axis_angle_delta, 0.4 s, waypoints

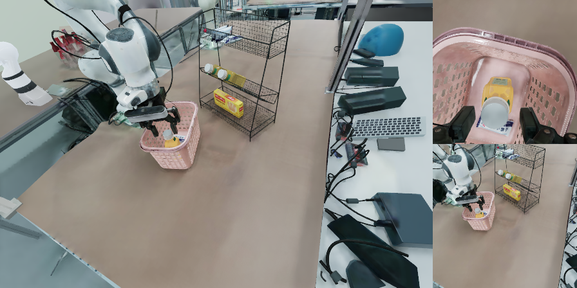R 390 -189 161, 0 -1 -100, -86 -51 1, 57. Camera 845 -544 655, -36 56 -75, 90 42 -12

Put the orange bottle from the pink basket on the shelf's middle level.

position: 0.4 0.4 -1.4; rotation: 0.13 -0.01 -0.99 7.3; gripper: 5.7
